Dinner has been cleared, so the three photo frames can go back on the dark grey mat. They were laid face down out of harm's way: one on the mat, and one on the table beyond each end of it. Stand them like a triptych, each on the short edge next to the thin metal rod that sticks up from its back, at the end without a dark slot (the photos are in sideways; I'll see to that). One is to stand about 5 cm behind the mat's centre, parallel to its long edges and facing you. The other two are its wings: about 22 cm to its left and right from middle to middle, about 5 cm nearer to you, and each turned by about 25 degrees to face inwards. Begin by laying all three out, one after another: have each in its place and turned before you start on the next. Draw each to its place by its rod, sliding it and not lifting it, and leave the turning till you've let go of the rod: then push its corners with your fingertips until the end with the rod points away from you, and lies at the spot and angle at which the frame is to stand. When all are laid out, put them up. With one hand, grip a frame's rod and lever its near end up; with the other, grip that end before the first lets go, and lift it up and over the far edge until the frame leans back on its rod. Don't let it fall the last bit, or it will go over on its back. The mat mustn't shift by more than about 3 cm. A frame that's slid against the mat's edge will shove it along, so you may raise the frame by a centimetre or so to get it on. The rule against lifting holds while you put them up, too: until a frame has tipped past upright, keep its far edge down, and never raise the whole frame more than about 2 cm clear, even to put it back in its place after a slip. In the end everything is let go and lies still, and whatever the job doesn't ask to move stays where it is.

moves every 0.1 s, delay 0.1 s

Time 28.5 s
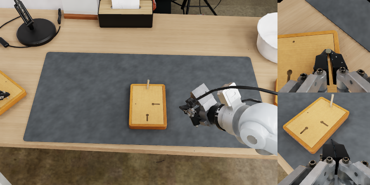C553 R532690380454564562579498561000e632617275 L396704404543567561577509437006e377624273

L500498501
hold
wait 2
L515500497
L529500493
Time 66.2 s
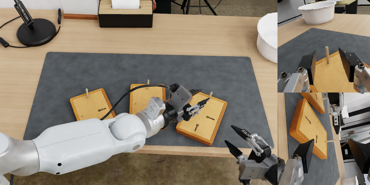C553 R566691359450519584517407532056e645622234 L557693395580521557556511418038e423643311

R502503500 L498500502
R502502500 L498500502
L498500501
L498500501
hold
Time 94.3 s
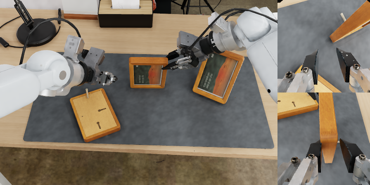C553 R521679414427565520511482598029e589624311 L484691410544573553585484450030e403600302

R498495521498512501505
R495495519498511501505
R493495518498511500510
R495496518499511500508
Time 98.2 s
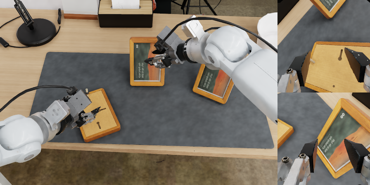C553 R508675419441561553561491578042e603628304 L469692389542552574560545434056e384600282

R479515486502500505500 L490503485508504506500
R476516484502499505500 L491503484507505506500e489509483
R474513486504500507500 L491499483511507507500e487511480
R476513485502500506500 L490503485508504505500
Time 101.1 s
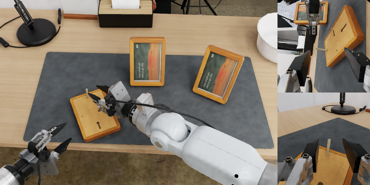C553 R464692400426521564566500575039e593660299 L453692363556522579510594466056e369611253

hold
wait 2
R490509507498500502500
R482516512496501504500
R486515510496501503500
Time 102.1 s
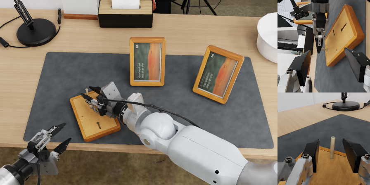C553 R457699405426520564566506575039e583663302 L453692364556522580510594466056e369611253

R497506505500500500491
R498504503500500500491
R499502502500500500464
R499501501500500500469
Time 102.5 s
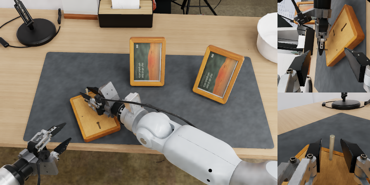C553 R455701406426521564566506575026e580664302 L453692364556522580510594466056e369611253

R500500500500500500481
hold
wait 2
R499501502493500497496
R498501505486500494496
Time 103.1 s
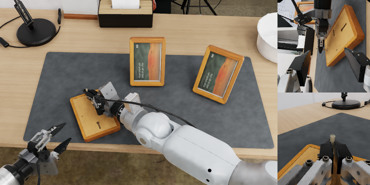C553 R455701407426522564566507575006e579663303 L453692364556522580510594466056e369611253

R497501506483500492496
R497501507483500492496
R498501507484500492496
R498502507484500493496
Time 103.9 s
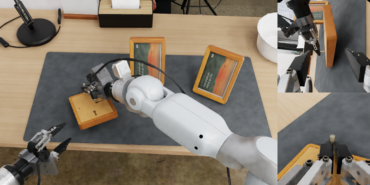C553 R453702410431553550568522570006e571652310 L453692364556522580510594466056e370611254

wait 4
L508508510501499500500
L515515520502499501500
L516516515
L513512517
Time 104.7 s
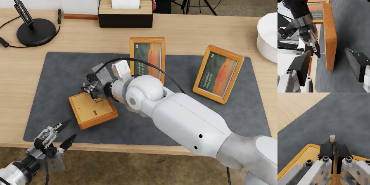C553 R453702410432553550568522570006e571652310 L455694368555520581511594469056e372610263

L515510523500499500500
Re502492503 L514505518501500500486
Re502491503 L507504508500500500486
L501503503500500500462
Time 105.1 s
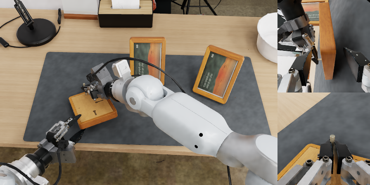C553 R453702410431553550568523569006e571651311 L461697375555520581511594469053e378610275

L502500501500500501469
L501500500500500501480e498502497
L501500500500500500494
L501500500500500500494
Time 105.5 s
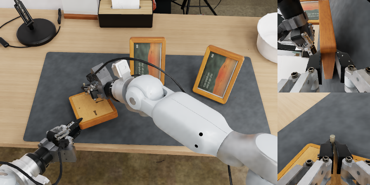C553 R453702410432553550568522570006e571650311 L461698375555521581510595469021e378611276

L501500500500500500494
R501500500500500500526 L501500500500501500504
R501500500500500500526
R500499500500500501520
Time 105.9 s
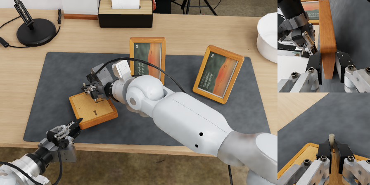C553 R454703410432553550568522570009e571650311 L461698375555520581510595469021e378611275

R497497499500500501505
R497497499
R497497499
R498497499
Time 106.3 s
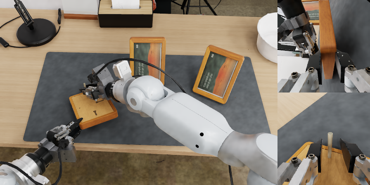C553 R454703410432553550569522569030e571650311 L461698375555520581510595469021e378611275

R509489493
R519481488
R515484492
R516487495
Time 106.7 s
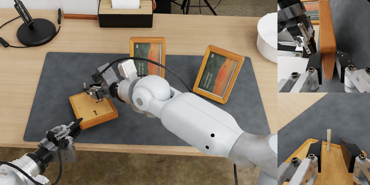C553 R459699408432553550569522569030e578649310 L461698376555520581510595469021e378611275

R526489496
R528490501e525488497
R526492503e520487497
R529496504
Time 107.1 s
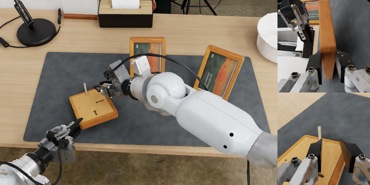C553 R467695406432553550569523569030e586646308 L461698376555520581510595469021e378611275

R534498509
R533498509 L499496502496500498500
R534497508 L498491504492500496500
R534498509 L496489505491499496500
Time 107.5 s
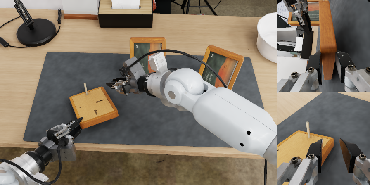C553 R480693409431553550568523570030e593643306 L461697376556523580512593465021e377610274

R520499505 L495486507489499495500
R506501502 L494484509487499494500
L493482511486499494500
L492482512486499494500
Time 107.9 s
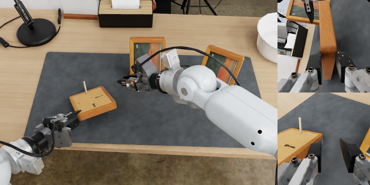C553 R486693410432553550569523569030e597642305 L460691379558532575518584449022e375606269

Re501492502 L491483514485500493500
Re501491502 L490483516485500493500
R502501501 L489485519485499494500e502495503
L489486520484499494500e504496508
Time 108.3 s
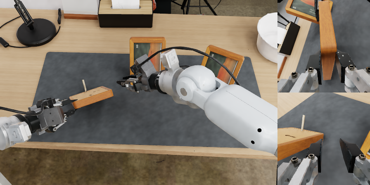C553 R486693410432553550568522570030e597640305 L458685384562543566526568432022e376602268

L488488521484499493500
L487490521484499493500
L487492522484499493500
L487494523484499494500
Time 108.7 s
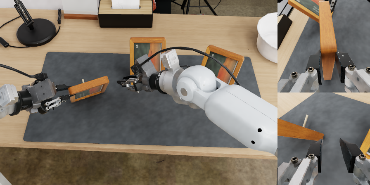C553 R486693410432553550568522569030e597640305 L456680390567551554532546417022e379600274

Re500493502 L486496523484499494500
Re500492502 L485498523484499494500
L485499523484499494500
L486500523485499494500
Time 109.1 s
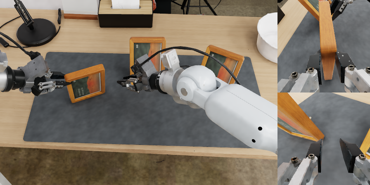C553 R486693410432553550568522569030e597638305 L453678398573556541534522409021e386599285

L489502516492498497500
L489502514493498498500
L491501512491498496500
L491501514492498497500
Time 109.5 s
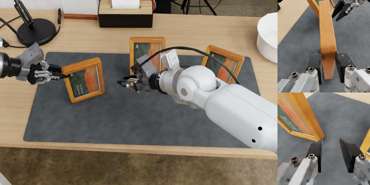C553 R486693410432553550568522569030e597638306 L450677403576557532535506407021e393602294

L492501511495499498500
L493501509496499499500
L493501509495498498500
L493501510495498498500
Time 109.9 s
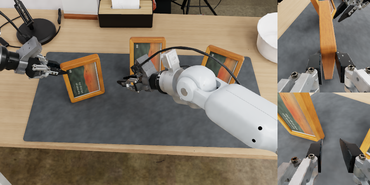C553 R486693410432553550568522569030e597638306 L449677406578557527535497406021e399607300

L493501510495498498500
Re500494501 L493501510495498498500
Re500494501 L494501507497499499500
L495501504
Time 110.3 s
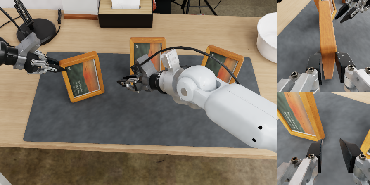C553 R486693410432553550568523569030e597637306 L448677408579556523535490407021e405611305

L496501503
L497501502
L497501502
L497501502
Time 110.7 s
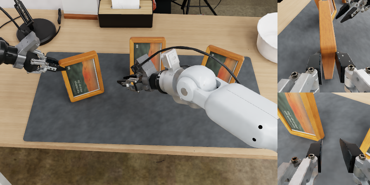C553 R487693410432553550568522569030e597637306 L448677409579556523535489407021e407613307

L497501502
hold
hold
hold
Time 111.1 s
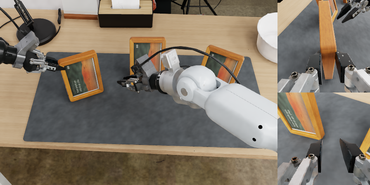C553 R487693410432553550568522569030e597637306 L447677409579556524535489407021e407613307

hold
L499502506497495499514
L498504511494491499514
L500504511493491499518
L501502512494491499510
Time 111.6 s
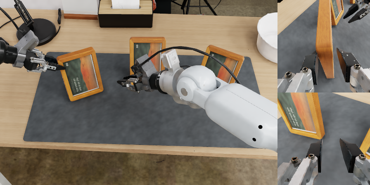C553 R487693410432553550568522569030e597636306 L446679413577558528544484411033e407613307

L500502511495492500511
L500502509495493500507
L503500505497497500500
L503499505498497500500
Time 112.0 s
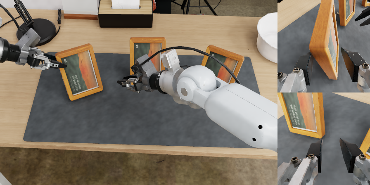C553 R487693410432553550568522569030e597636306 L445681417573561532554478419046e408613307

L501501505498496501500
L502500505498496501500
L502499504497497500505
L501500505497497500505
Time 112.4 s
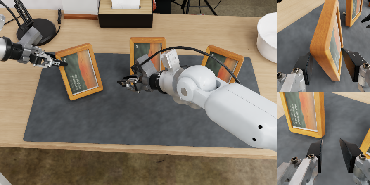C553 R487693410432553550568522569030e597636306 L444682419570563534559477423047e409613308

L501501506498496500500
L501501503
L503499500
L502496500
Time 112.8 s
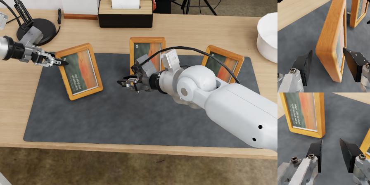C553 R487693410432553550568522569030e597636306 L444683421568565536563475426051e410613308

L502497500
L503497499
L503497499
L503498499
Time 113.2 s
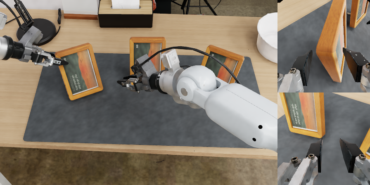C553 R487693410432553550568522569030e597636306 L444683421568564536562475426051e410613308

L501498500
hold
hold
R514499494 L495495498
R528498488 L492492496
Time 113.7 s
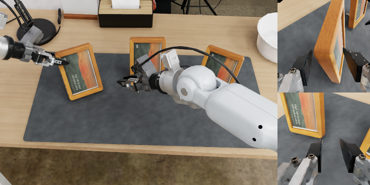C553 R487693410432553550568522569030e598636305 L445682421568564535562475426051e409612308

R535498486 L489491495
R520498488 L493495495
R519498487 L492494494
R526497485 L489491493
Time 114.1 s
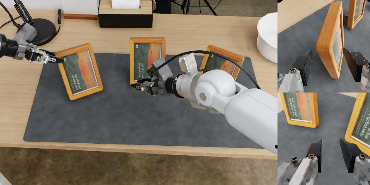C553 R498692405432553550569523569030e608635299 L441678419568563536562475426051e407610306

R534498485 L485488492
R521498489 L490492494
R520498488 L489491492
R526498485 L487488489
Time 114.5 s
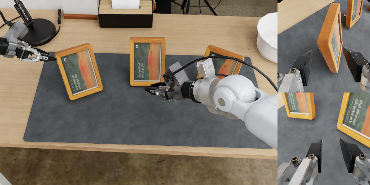C553 R509692400432553550569523569030e616633293 L437674417568564536562475426051e404607304

R535498486 L482484487
R521499489e515502484 L488490491
R520498489e514503484 L492491489
R525498485 L492489484
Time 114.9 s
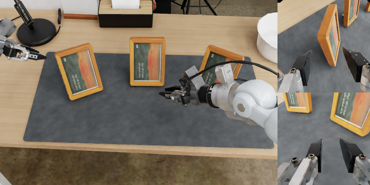C553 R520691396432553550569522569030e624632285 L431668413568564536562475426051e399603300

R533499486 L488486482
R521499489 L492491487
R516499490 L496494488
R515499490 L497495488
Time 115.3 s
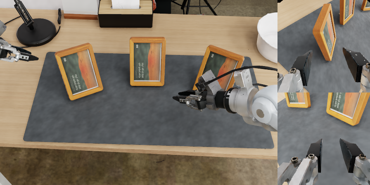C553 R531690391432553550569522569030e629631278 L428664407568564536562475426051e394599294

R517500492 L495494489
R512500494 L496496491
R509499495 L497497493
R508499495 L498499494
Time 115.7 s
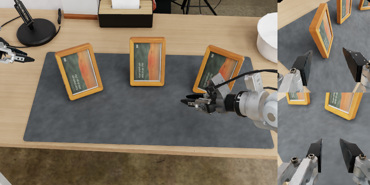C553 R536690388432553550569523569030e632631274 L426661404569563536562475426051e392597291

R507499496 L498499494
R506500496 L498499494
R506500496 L497499495
R506500496 L498499496
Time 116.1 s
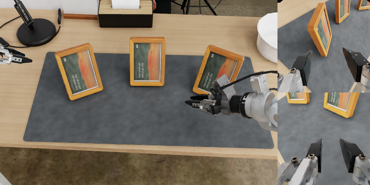C553 R539689387432553550569523569030e633630272 L425660402569563536562475426051e390596288

R504500497 L498501497e502494500
R501500498 L499502498e503495501
L500503499
hold
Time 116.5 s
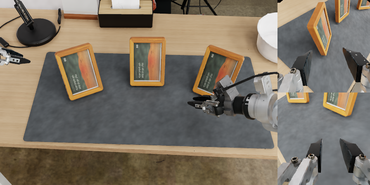C553 R541689386432553550569523569030e634630271 L424659401568564536562475426051e390594287

hold
hold
hold
hold
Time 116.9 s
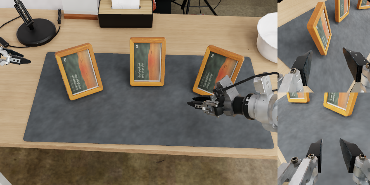C553 R541689386432553550569522569030e634630271 L425660401568564536562475426051e390594288

hold
hold
hold
hold
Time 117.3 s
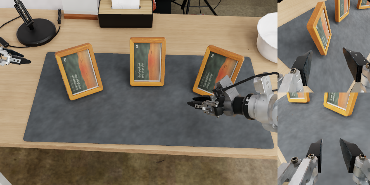C553 R541689386432553550568522569030e634630270 L425660401568564535562475426051e390594288

hold
hold
hold
hold
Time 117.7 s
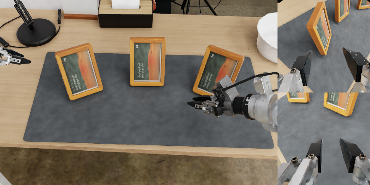C553 R541689386432553550568522569030e634630270 L425660401568564535562475426051e390594288

done
